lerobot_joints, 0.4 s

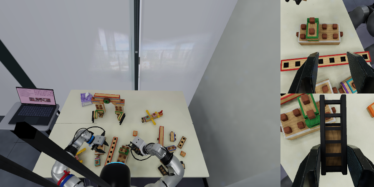R joints -56 -59 25 -23 82 79 2, 270 -81 109, 32 48 -82, 81 -59 -3, 31. L joints -89 74 -82 16 -53 -5 -85, 267 115 147, -21 -68 -70, -95 30 0, 40. Camera -62 -68 1000, 68 -4 -73, -3 -100 2
{"right_j1.pos": -55.5, "right_j2.pos": -59.5, "right_j3.pos": 24.6, "right_j4.pos": -22.9, "right_j5.pos": 81.8, "right_j6.pos": 78.9, "right_j7.pos": 1.7, "right_grip.pos": 38, "left_j1.pos": -89.2, "left_j2.pos": 74.0, "left_j3.pos": -82.5, "left_j4.pos": 16.2, "left_j5.pos": -52.8, "left_j6.pos": -5.3, "left_j7.pos": -84.5, "left_grip.pos": 49}

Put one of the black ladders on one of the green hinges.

{"right_j1.pos": -75.3, "right_j2.pos": -50.4, "right_j3.pos": 39.9, "right_j4.pos": -13.5, "right_j5.pos": 78.0, "right_j6.pos": 78.5, "right_j7.pos": 11.4, "right_grip.pos": 0, "left_j1.pos": -89.2, "left_j2.pos": 74.0, "left_j3.pos": -82.5, "left_j4.pos": 16.2, "left_j5.pos": -52.8, "left_j6.pos": -5.3, "left_j7.pos": -84.5, "left_grip.pos": 49}
